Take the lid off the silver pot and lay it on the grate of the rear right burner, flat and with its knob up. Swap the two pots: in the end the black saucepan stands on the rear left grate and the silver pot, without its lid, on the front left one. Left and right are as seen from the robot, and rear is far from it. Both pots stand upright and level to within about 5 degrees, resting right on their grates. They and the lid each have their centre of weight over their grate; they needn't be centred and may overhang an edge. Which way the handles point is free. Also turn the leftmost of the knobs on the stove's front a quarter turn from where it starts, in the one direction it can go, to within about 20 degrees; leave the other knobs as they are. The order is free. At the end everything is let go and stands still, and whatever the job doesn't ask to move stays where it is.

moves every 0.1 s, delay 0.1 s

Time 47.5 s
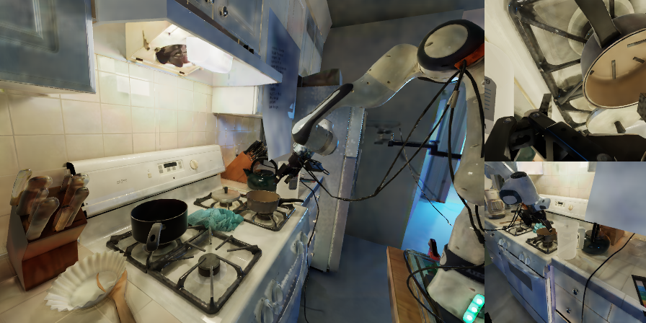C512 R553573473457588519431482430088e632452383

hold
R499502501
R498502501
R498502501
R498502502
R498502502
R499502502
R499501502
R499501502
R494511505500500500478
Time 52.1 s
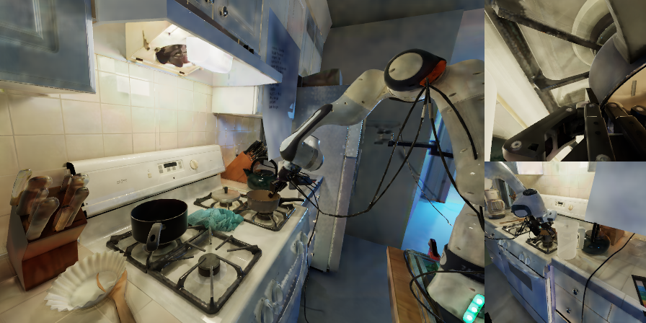C512 R544591478458589518431482430005e624463397

R500462498
R501471497
R502480496
R503488496
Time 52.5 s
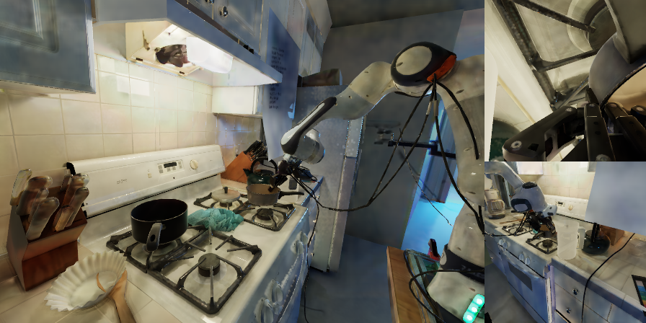C512 R543584479458589518431482430005e625460394

R504491495
R504493495
R503493496
R502495497
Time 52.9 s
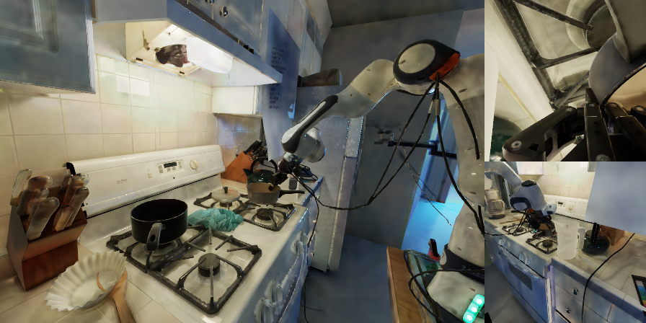C512 R543582478458589519431482430005e625459392

R501497499
hold
hold
R499502501
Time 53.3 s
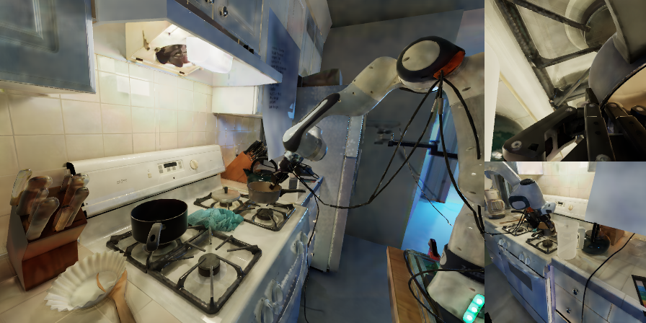C512 R544581477458589519431482430005e626458391

R499502501
R499501501
R499501501
R499501501
R499501501
R499501501
R499501501
R491501490
R483500479500498501496
R469499460500496501496
R459497446501495501496
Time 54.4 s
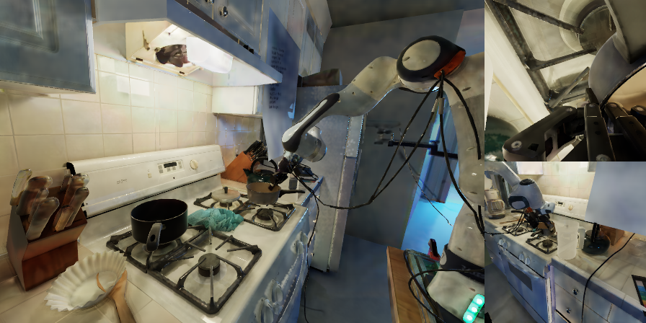C512 R541581474458589518432482429005e625458390

R454494436501495501496
R454492431502494500496
R458491430502494500496
R461491431502494500496
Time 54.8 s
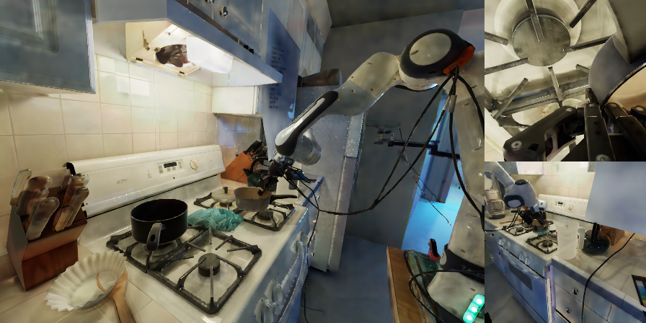C512 R526582455456589514437481424005e621457385

R464493433502495500496
R466494434503495500496
R467496434503495500496
R467496433503494500496
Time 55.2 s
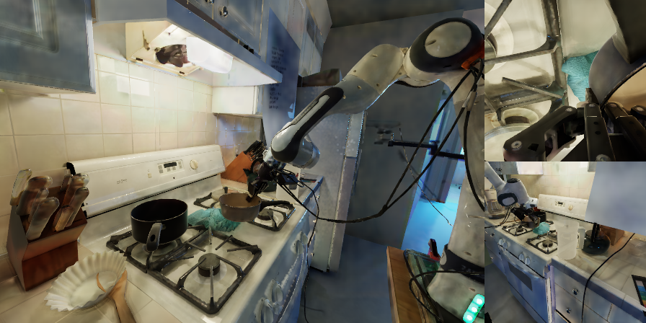C512 R513581432456589510443481420005e616456378

R467497433502494501496
R466497433502494501496
R467499436502495501496
R467502438502495501496
